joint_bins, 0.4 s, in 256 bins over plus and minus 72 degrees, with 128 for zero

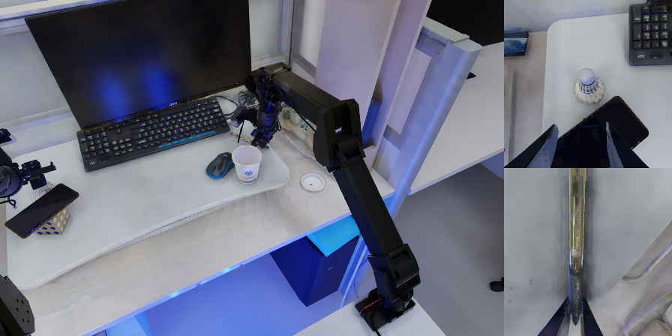R joints 2 141 137 -75 -2 -33, 517 -269 13, 13 3 -99, 58 -81 5, 10. L joints 5 106 99 -36 4 5, 526 325 140, 68 -3 -73, -3 -100 0, 45. Camera -135 106 688, 62 -32 -72, -46 -89 0

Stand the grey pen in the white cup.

128 128 128 128 128 128 0 129 115 113 136 130 128 133
